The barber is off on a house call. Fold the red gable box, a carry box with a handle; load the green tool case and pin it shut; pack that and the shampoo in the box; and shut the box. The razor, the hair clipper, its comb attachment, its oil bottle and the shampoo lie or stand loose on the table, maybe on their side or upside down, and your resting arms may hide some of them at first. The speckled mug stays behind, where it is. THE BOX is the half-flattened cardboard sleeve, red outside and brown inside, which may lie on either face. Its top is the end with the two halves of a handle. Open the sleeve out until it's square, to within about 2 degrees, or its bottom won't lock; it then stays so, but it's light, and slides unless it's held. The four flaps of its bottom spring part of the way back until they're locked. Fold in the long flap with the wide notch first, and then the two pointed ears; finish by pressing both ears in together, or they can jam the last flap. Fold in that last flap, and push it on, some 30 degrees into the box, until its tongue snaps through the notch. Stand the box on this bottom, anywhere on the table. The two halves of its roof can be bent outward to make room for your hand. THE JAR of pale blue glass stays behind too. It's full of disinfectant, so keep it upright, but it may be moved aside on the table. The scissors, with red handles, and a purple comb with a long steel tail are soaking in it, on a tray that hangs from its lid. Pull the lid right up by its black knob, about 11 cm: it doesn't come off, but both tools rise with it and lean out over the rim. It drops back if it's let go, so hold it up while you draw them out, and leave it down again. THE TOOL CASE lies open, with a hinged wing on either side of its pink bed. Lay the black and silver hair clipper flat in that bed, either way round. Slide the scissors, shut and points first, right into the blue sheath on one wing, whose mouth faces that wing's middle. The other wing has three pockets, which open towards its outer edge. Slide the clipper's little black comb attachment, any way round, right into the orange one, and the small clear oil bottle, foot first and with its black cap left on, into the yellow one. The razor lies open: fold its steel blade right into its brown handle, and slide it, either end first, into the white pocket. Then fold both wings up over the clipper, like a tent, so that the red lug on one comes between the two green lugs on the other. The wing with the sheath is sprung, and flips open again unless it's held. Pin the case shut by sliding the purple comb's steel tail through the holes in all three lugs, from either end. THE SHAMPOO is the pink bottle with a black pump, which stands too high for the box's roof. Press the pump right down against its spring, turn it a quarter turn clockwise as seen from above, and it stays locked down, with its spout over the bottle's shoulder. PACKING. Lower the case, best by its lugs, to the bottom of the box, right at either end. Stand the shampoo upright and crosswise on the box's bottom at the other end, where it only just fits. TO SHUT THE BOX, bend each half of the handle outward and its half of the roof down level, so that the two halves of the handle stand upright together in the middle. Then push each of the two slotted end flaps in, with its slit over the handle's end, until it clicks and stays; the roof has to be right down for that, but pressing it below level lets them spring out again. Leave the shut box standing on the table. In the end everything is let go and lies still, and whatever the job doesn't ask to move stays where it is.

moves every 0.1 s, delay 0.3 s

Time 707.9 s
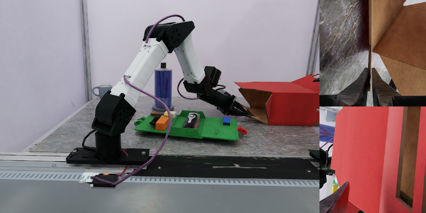C515 R640535465445522581542591504040 L586567468591541507542409496003

R507504474497516497500 L500503501
R511498473496518495500 L500503501
R510496474494518495500 L500503501
R507491479489516495500 L500503501
